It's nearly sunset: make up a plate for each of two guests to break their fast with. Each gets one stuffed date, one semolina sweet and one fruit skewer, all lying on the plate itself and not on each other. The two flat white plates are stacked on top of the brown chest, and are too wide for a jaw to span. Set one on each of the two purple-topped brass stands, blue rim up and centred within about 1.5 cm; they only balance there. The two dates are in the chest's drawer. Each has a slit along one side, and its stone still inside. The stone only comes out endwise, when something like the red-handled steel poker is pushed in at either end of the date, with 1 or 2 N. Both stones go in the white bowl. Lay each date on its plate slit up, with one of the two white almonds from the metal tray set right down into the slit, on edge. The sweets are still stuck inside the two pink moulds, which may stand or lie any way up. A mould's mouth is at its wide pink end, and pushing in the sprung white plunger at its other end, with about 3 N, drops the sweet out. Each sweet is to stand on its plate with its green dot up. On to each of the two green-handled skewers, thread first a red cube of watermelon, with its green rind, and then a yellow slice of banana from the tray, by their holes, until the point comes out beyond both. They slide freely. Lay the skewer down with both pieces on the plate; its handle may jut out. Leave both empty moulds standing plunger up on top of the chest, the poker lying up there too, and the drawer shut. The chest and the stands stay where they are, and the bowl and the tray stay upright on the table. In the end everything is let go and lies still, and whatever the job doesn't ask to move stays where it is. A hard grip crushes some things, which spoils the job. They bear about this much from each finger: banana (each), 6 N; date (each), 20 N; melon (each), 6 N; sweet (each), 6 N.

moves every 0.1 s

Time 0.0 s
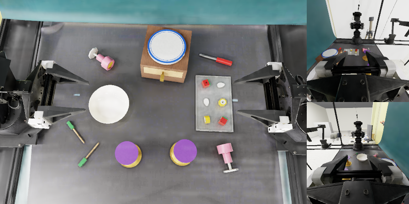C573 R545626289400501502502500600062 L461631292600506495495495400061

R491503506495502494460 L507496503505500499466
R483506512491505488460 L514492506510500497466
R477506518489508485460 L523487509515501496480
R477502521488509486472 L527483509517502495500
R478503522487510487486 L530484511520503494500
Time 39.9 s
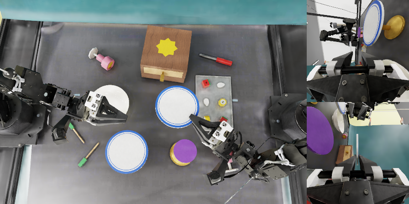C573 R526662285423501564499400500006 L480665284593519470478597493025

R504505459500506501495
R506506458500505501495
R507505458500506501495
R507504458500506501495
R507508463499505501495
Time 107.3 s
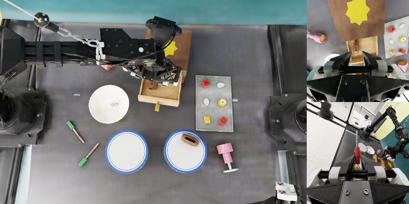C573 R540634229407533518500453588015 L501670319506599516595500468035

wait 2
L499511501
L498519502500501500500
L498521503
L499519503
L500512502
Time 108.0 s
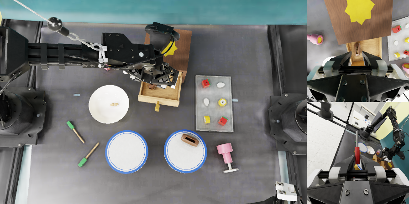C573 R540634229407533518500453588015 L500677320505599516595500467035

L501510501
L501508501
L501509501
L501508501
L501509501
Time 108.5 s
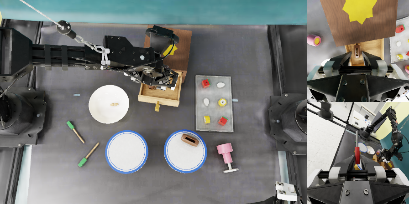C573 R540634229407533518500453588015 L500681320505599516594500467035

L501508501
L501507501
L500504501
hold
hold
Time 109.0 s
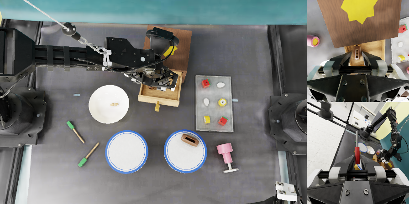C573 R540634229407533518500453588015 L500683320505599516594500467035

hold
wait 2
L500500500500501499484
L500500501500500499484
L499499501500501500491
L498500500
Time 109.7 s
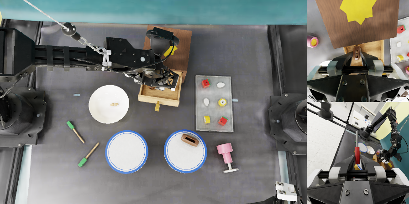C573 R540634229407533518500453588015 L500683320507598516594499467023

L498500500
hold
L498499500500500501506
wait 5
L500489500
L501478501
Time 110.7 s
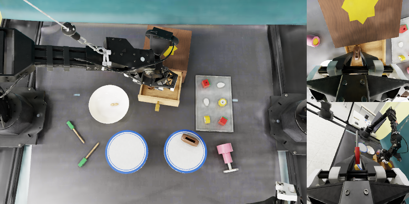C573 R540634229407533518500453588015 L499683320504599516594502467023

L504464502499504497500
L509452503499509493500
L511452504499509491500
L512460505498512489500
L513466505497516488500
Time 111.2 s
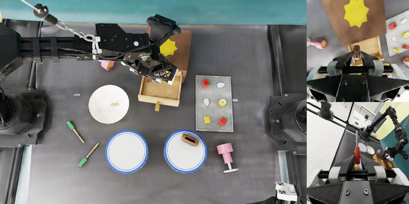C573 R540634229407533518500453588015 L499671322510599512589497454023

L513473504497519486500
L511477503497519486500
L508484500497519486500
L506487498497520486500
R491506504501502496490 L504489496497519486500
